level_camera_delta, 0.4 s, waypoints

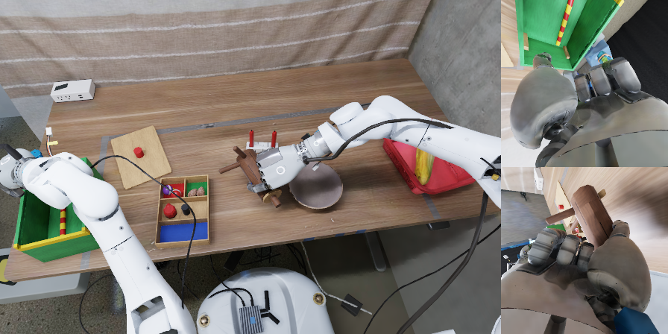R 32 722 434, -40 77 50, 87 14 47, 57, tips -55 -130 235, -53 -200 236, -20 -142 134, 1 -143 131, 21 -149 124. L -512 648 384, -16 99 4, -99 -16 5, 57, tips -71 133 220, -72 202 221, -32 149 122, -11 150 120, 9 156 113. Camera 850, 0 84 54, 100 0 0

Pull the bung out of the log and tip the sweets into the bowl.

R464493536472533531457i500500500r500500500 L639479536523547508499l500500500
